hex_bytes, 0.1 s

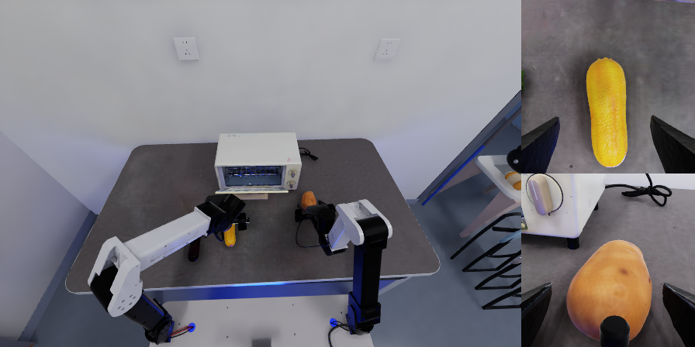R 216 820 532, -16 32 93, 98 0 17, 93. L -130 745 393, -6 89 44, 99 1 10, 75. Camera 848, 0 75 66, 100 0 0

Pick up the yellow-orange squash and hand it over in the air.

8008008008008008000007EF8118AA8158027D2308
